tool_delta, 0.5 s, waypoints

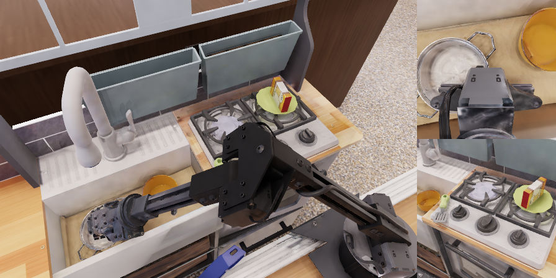R -175 565 219, -8 92 37, 96 -3 29, 8. Camera 491, 0 79 61, 100 0 0

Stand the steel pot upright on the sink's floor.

R499498506501501500492
